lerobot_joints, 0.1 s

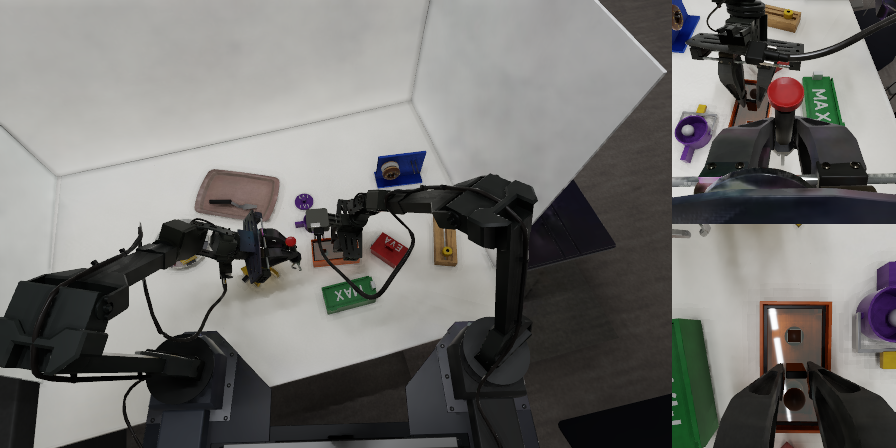R joints 35 24 27 35 31 -87, 294 -9 56, -2 37 -93, 100 5 0, 16. L joints -11 -9 58 105 -50 125, 228 88 182, 10 -78 -61, -99 -16 4, 13. Camera -118 6 942, 47 -2 -88, -5 -100 -1
{"right_j1.pos": 34.6, "right_j2.pos": 24.1, "right_j3.pos": 27.2, "right_j4.pos": 34.9, "right_j5.pos": 31.3, "right_j6.pos": -86.9, "right_grip.pos": 23, "left_j1.pos": -11.4, "left_j2.pos": -8.7, "left_j3.pos": 58.2, "left_j4.pos": 104.7, "left_j5.pos": -50.4, "left_j6.pos": 124.7, "left_grip.pos": 19}

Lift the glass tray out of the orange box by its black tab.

{"right_j1.pos": 34.6, "right_j2.pos": 23.2, "right_j3.pos": 26.7, "right_j4.pos": 33.6, "right_j5.pos": 32.5, "right_j6.pos": -85.4, "right_grip.pos": 8, "left_j1.pos": -11.4, "left_j2.pos": -8.7, "left_j3.pos": 58.2, "left_j4.pos": 104.7, "left_j5.pos": -50.4, "left_j6.pos": 124.7, "left_grip.pos": 0}
